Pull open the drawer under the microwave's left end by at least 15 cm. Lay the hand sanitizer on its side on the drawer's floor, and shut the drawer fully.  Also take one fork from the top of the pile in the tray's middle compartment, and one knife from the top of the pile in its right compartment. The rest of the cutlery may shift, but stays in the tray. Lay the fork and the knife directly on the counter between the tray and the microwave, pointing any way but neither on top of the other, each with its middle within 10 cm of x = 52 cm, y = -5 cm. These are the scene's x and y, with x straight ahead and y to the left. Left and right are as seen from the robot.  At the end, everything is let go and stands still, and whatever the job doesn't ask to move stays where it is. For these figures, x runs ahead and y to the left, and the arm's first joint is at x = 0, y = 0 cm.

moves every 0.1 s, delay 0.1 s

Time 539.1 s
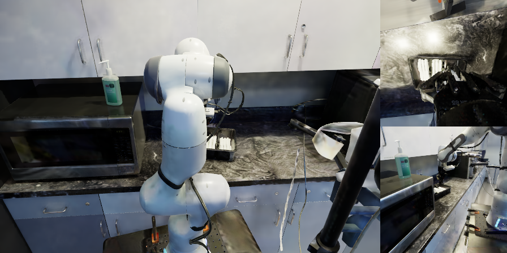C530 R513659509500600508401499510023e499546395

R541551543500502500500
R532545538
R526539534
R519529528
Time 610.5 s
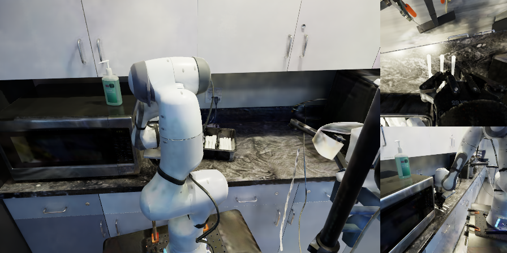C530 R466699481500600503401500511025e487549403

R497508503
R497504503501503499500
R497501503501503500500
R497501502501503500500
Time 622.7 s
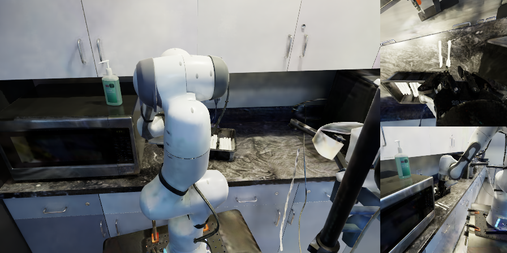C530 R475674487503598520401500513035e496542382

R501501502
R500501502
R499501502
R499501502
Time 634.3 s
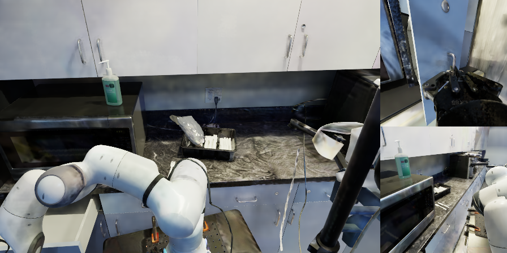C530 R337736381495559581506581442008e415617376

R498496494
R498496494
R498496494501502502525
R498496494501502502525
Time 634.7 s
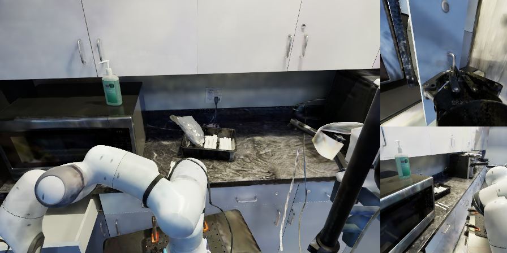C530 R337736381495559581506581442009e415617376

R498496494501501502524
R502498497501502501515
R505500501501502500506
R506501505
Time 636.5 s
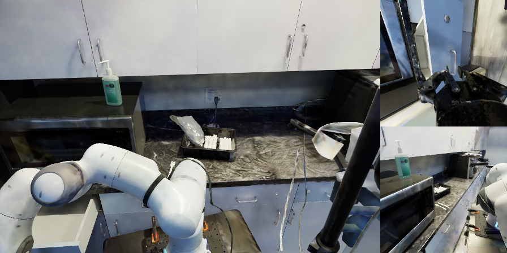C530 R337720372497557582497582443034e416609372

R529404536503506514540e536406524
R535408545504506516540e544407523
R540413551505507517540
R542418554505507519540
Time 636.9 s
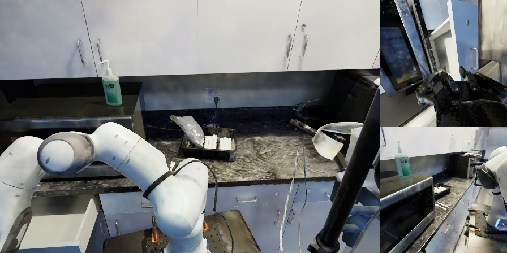C530 R341693380497553585480583447050e424588377

R544423556505508520532
R544427557505508521524
R544429557504508522515
R544429556504508522507
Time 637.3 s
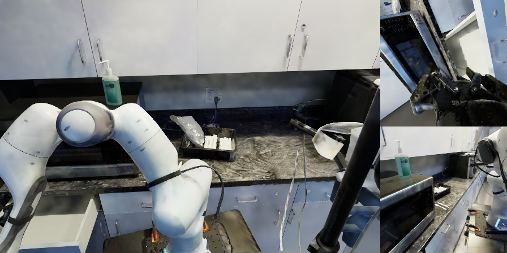C530 R351670397498547588458580457084e437569382

R544429555505508522500
R544428555505508522500
R544429554505508522500
R544429553505508521500
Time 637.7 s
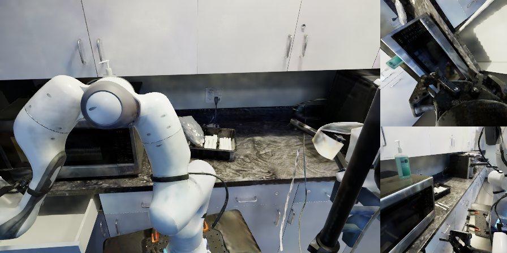C530 R360649414500542591436570468087e455554380

R544430553506508521500
R543430554506508521500
R543432554506508521500
R543433554506509521500
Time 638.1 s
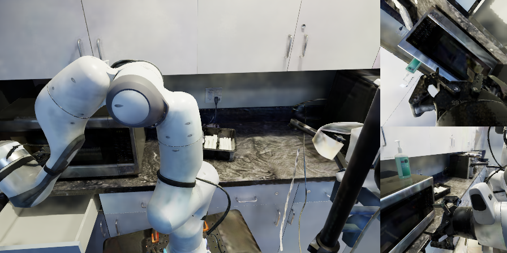C530 R370628430503537593419555481087e473545373

R544434554506509521500
R544437553505509522500
R546440554505510522500
R548443554506510522500
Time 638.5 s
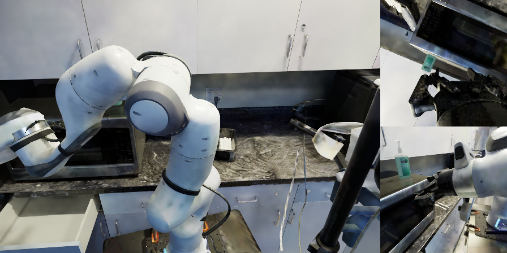C530 R382606448507531595407536495087e487543364

R550450555506511523500
R552456555506511523500
R546469557505508519500
R540480558505506515500
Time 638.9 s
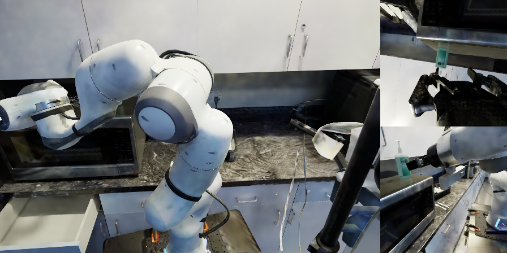C530 R398588467516529594401509513087e495542359

R528494555505502509500
R518504552504500505500
R509511544503497501500
R503514538502496499500
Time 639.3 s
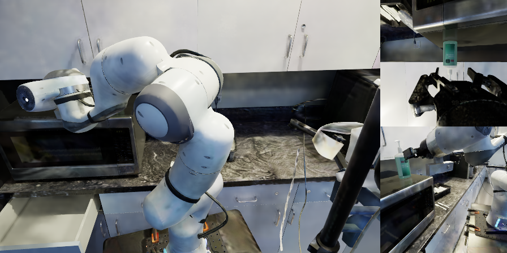C530 R408585483518528594402499519087e496542360

R498513530502496499500
R496510525501496498500
R494506517501496498500
R493503513501496498500
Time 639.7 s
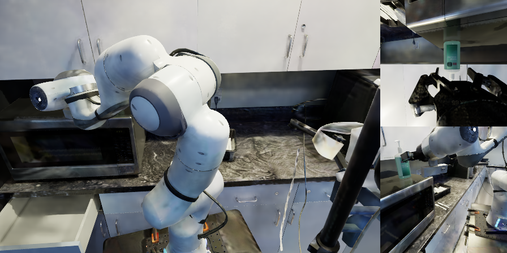C530 R409588488518528594402499519087e494542363

R493501509502496498500
R493501508502496498500
R493501508502496498500
R493501508501496498500
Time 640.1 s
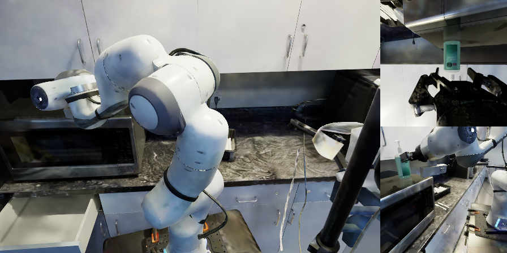C530 R409588489518528594402499519087e494542364

R495502507501497499500
R497502505
R498501502
hold
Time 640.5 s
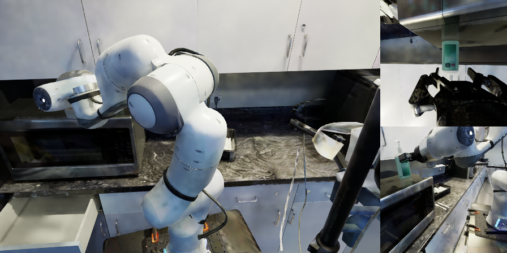C530 R408589492516527595401500516087e493542364

R499499499
R499498499
hold
hold
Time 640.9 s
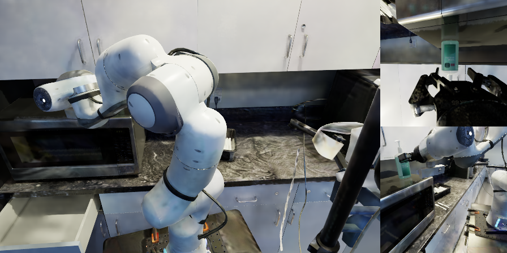C530 R407589492515527595401500516087e493542365

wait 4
R503502506500499499500
R505504512
R507507522500497499500
R508510529500496500500
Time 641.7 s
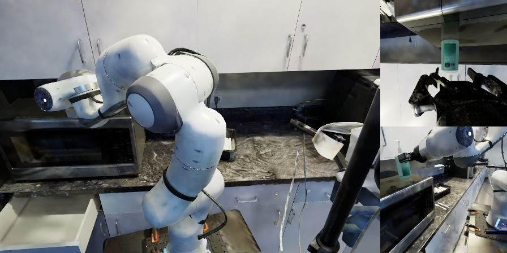C530 R408589493515526595401500515087e493542365

R508512533499496500500
R507512533
R502509523
R499506521
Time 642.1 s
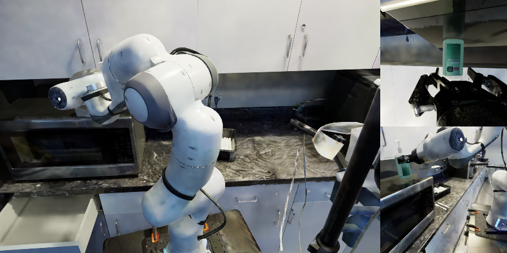C530 R411592502512526596401501513087e492542368

R497505519
R498504518
R499505517
R499504516
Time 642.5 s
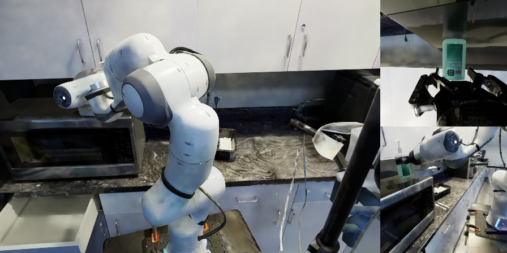C530 R411593507512526596401501512087e490542372

R498504514
R498503513
R498502510
R499502510
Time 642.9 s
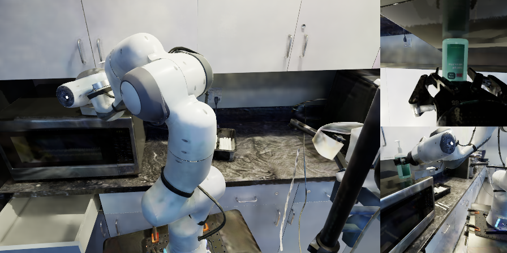C530 R411594510512526596401501512087e489542374

R499502510
R499502509
R498502507
R498501505
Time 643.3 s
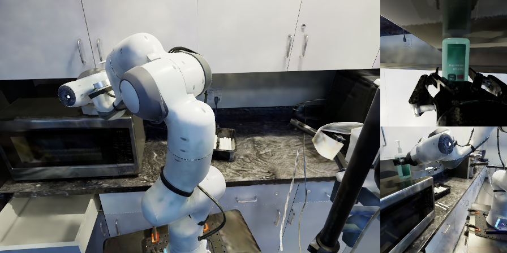C530 R412595512512526596401501513087e488542375

R498501503500499501460
R498500503500499500460
R499500503500499500460
R499501502500499500460
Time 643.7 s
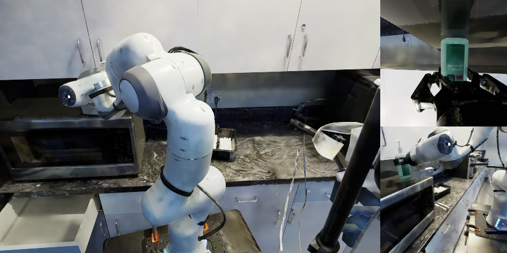C530 R411595513512526596401501512071e488542376

R499501501500499500460
R499501500500500500460
R499501500500500500460
hold
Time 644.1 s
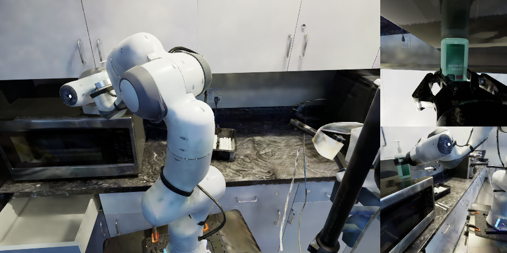C530 R412595513511526596401501511068e488542376

hold
hold
hold
hold
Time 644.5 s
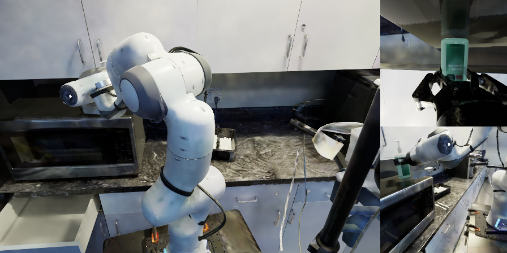C530 R411595513511526596401501511068e488542376

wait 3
R500494498
R500487496
R499475488
R499462481
R499460456498499498490
R500461433497498496490
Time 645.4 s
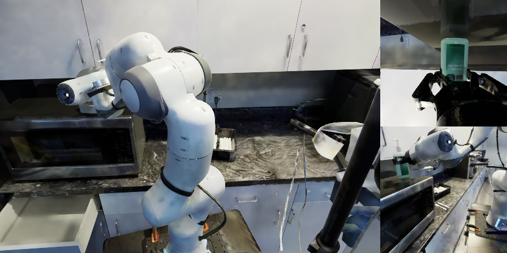C530 R408592511509527596401499510068e489542375

R501468412497497494490
R505475400497497493490
R508484396496497491490
R511490397496497490490
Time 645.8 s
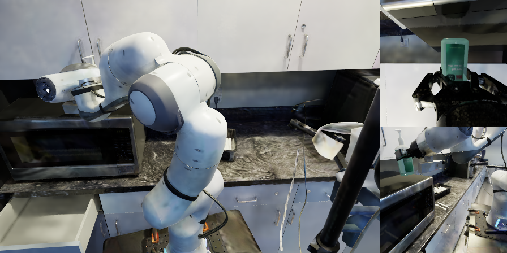C530 R401585490504531595400501504068e495542364

R508503403493494487490
R504515409491491485490
R497533422487487482490e528509473
R492546433484484480490e519506485
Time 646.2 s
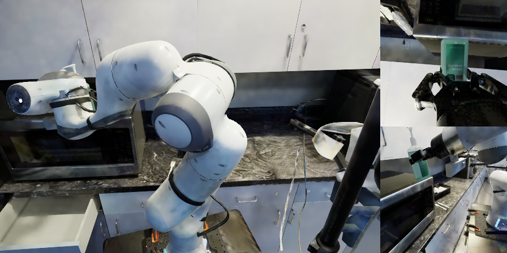C530 R396589461499539592401510494068e504544354

R488558449482481477490
R482565460481478477490
R476571469479477477490
R472575474478476477490
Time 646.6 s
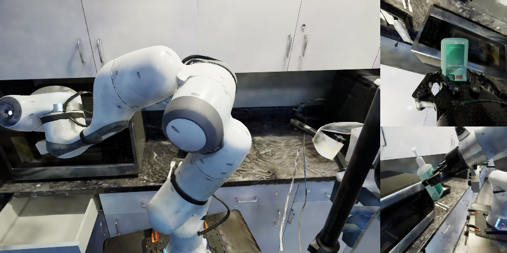C530 R388610442491558581409529469068e504544356

R469576477477476477490
R467576477477475477490
R465574477477475478490
R461572477477475478490
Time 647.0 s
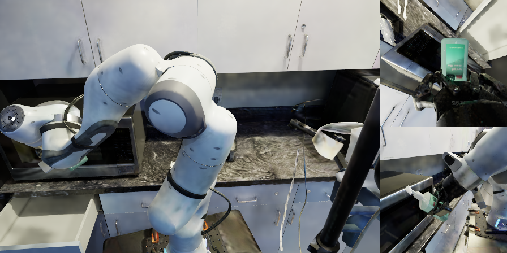C530 R381632435489575565425537445068e495542364

R459570478477475479490
R457570479477475479490
R455570482477475480490
R453570485477475480490
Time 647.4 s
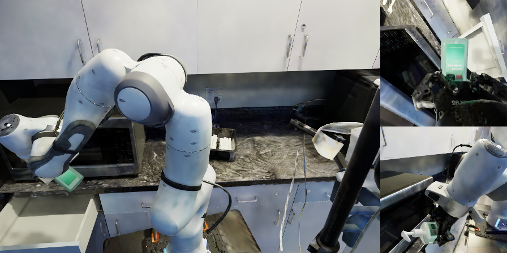C530 R371656427495590544450536421068e478544376

R452570489477475480490
R451569492477476480490
R452567495477477480490
R451564497477478480490
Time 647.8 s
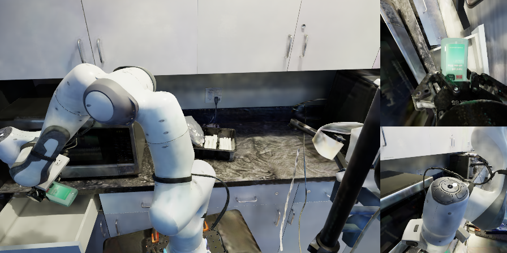C530 R359683423509597522481523405068e454558390

R454561499479481483490
R457559501480483486490
R465555501483488490490
R472551500486491492490
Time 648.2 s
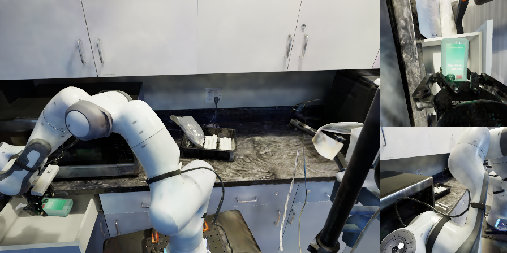C530 R350703423521597510499511401068e438575399

R479546499489494495490
R483541499492496497490
R487537499495497499490
R489534500496498500490
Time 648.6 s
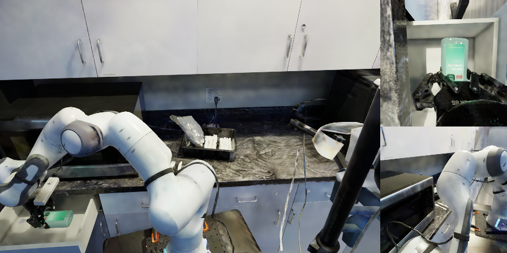C530 R347723423527596503505502400068e429593404

R489529502498498501490
R487525505499498502490
R487517507500498503490
R487510507500498503490
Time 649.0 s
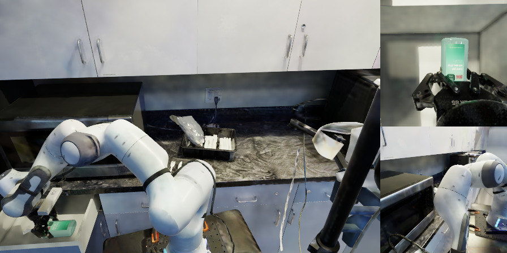C530 R347736421529596501505499400068e425603405

R487500507500498503490
R487492507500498503490
R487486507500498503490
R488484507500498503490
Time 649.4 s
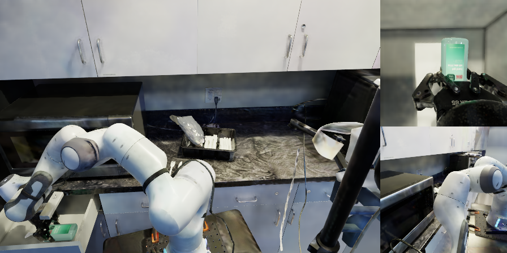C530 R347741421529596501505499400068e424607406

R489484507
R490485507
R493487505
R496489503
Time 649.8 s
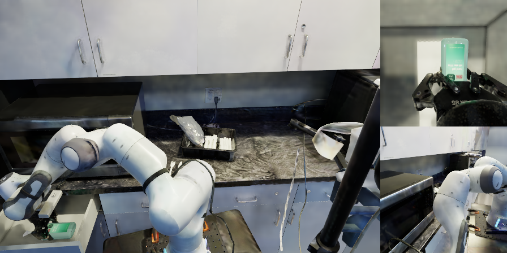C530 R345740422527596501506500400068e424607405

R500492501
R502494499
R504497499
R505499498
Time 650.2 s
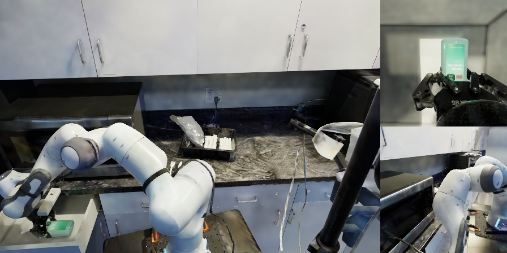C530 R343738423525597502507500400068e424607405

R505500498
R505500498
R504499498
R503498499
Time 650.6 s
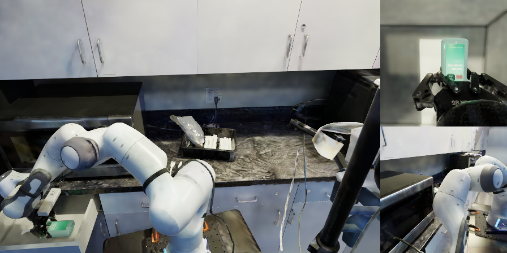C530 R344738423526597502507500400068e424606405

R502498499
hold
hold
hold
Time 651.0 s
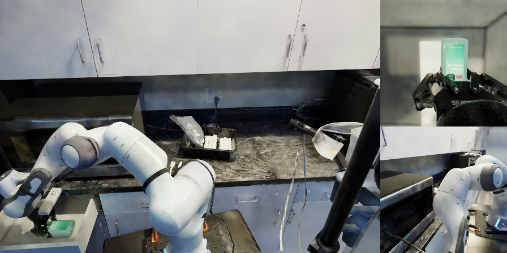C530 R344737423526596502507500400068e425606406

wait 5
R498504500
R498507500
R498509500
R497512500
R497515501
R496516501
R494517502
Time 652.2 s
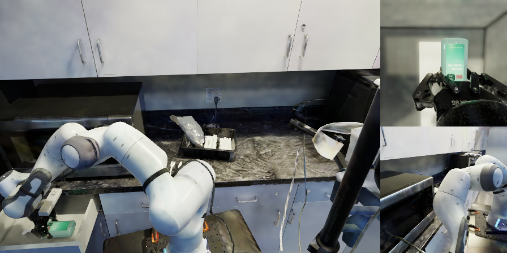C530 R345738423527596501507499400068e425606406

R493518503
R491518504
R490518504
R489519505
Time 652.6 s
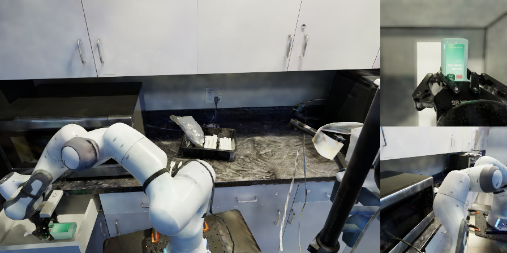C530 R346741422528596500507498400068e424608406

R488519505
R488519505
R488520505
R488519505
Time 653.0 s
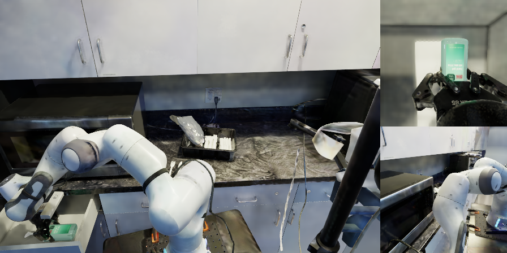C530 R346743422527596500506498400068e424609406

R489522504
R500500500500500500490
R500500500
hold
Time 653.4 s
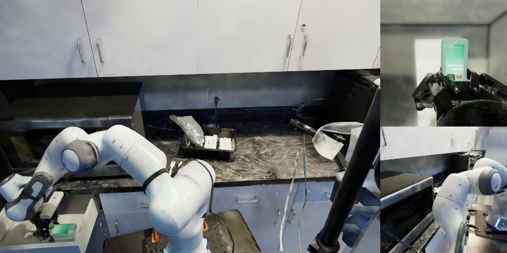C530 R345743422527596500506498400068e424610406

hold
R501501500500500500520
R501501500500500500519
R501501500500500500520
R501501500500500500512
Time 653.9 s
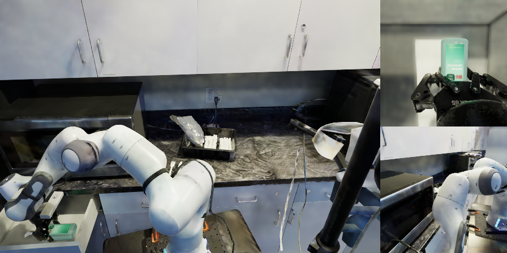C530 R345743423527596500506498400079e424610406

hold
R501502499
hold
hold
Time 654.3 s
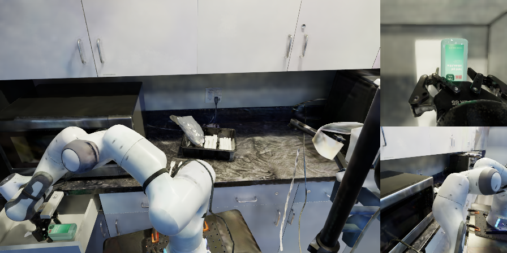C530 R345743422527596500506498400087e424609406

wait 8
R498488500
R496475500502500500500
R494451500503500501500
R494431499504499500500
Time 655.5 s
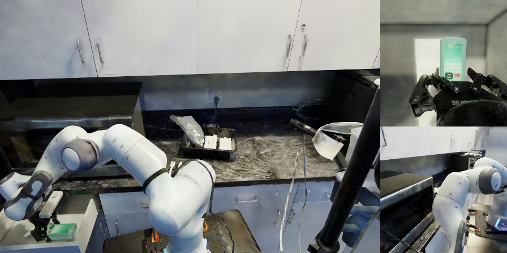C530 R343739422525597500506498400087e425606406

R496414498505500499500
R497405497506500499500
R501409482513500501460
R504418467519499503460
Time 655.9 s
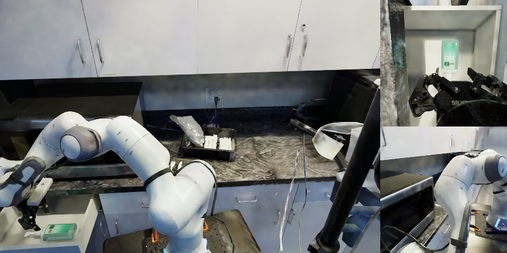C530 R338717421523597504507502400086e427595403

R510445445528498505460
R514468430534497507460
R515488421537496510460
R515499422537496512460
